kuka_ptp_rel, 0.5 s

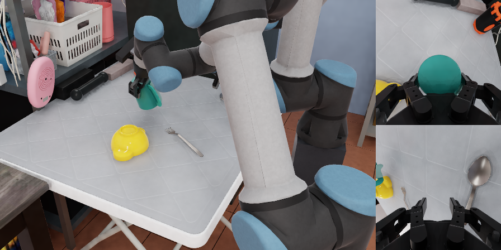R joints -243 -92 140 -120 -64 -22, 341 -380 91, 26 45 -85, -64 -58 -50, 44. L joints -229 -57 99 -164 -96 -34, 569 -229 131, 27 -46 -85, -34 -87 36, 71. Camera 142 813 704, 22 -81 -54, -96 -26 1

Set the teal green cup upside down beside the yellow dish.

R: PTP_REL {A1 4.90, A2 -0.97, A3 2.71, A4 -10.72, A5 -10.88, A6 10.35}
L: PTP_REL {A1 -1.05, A2 2.59, A3 -3.04, A4 2.55, A5 5.60, A6 3.50}
L: GRIP(31.1)
